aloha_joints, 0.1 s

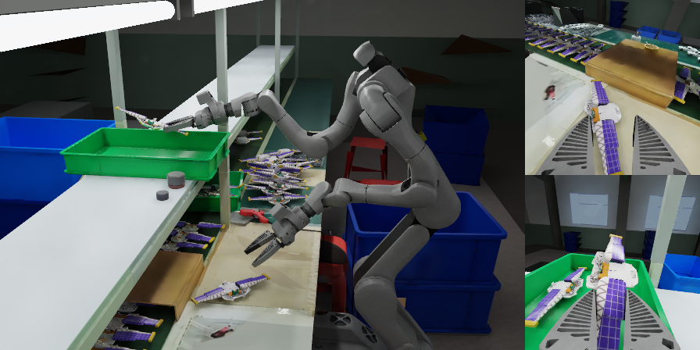R joints -27 1 -6 -117 -4 -66 6, 765 -138 487, 95 14 -28, 16 -99 3, 49. L joints 93 -3 22 -124 -13 19 46, 378 191 123, 72 33 -61, 47 -88 8, 72. Camera 104 1778 1013, 14 -93 -34, -99 -15 0
[1.618, -0.058, 0.382, -2.169, -0.219, 0.325, 0.794, 0.60, -0.471, 0.026, -0.098, -2.039, -0.068, -1.151, 0.104, 0.41]

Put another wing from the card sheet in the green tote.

[1.580, -0.104, 0.389, -2.106, -0.207, 0.331, 0.841, 0.61, -0.422, 0.055, -0.098, -1.967, -0.079, -1.149, 0.069, 0.06]
